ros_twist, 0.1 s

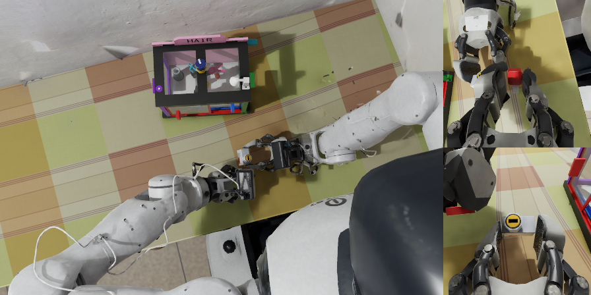R 262 96 70, 12 98 -13, 99 -12 0, 45. L 199 111 110, -2 -80 -60, -98 14 -16, 18. Camera 209 171 1185, 8 -1 -100, -25 -97 -1

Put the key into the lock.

right_twist: {linear: {x: -0.061, y: 0.043, z: -0.043}, angular: {x: -0.02, y: -0.03, z: 0.73}}
right_gripper: {position: 0.000}
left_twist: {linear: {x: 0.040, y: -0.003, z: 0.045}, angular: {x: -0.77, y: 0.24, z: 0.64}}
left_gripper: {position: 0.000}
